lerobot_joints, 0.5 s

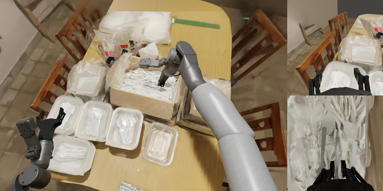R joints 68 22 -61 -25 -7 28 68, 604 -303 69, 16 14 -98, 84 -54 6, 14. L joints -1 8 0 -103 -8 29 -7, 574 209 176, 95 -16 -25, -16 -99 2, 72. Camera 251 -87 803, 39 -14 -91, -33 -94 0
{"right_j1.pos": 67.8, "right_j2.pos": 22.3, "right_j3.pos": -61.2, "right_j4.pos": -24.9, "right_j5.pos": -7.3, "right_j6.pos": 27.7, "right_j7.pos": 67.9, "right_grip.pos": 20, "left_j1.pos": -1.3, "left_j2.pos": 7.8, "left_j3.pos": 0.2, "left_j4.pos": -102.5, "left_j5.pos": -8.0, "left_j6.pos": 28.6, "left_j7.pos": -6.9, "left_grip.pos": 100}

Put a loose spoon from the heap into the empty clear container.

{"right_j1.pos": 67.7, "right_j2.pos": 21.9, "right_j3.pos": -61.1, "right_j4.pos": -24.2, "right_j5.pos": -7.2, "right_j6.pos": 27.3, "right_j7.pos": 67.5, "right_grip.pos": 0, "left_j1.pos": -1.3, "left_j2.pos": 7.8, "left_j3.pos": 0.2, "left_j4.pos": -102.5, "left_j5.pos": -8.0, "left_j6.pos": 28.6, "left_j7.pos": -6.9, "left_grip.pos": 100}
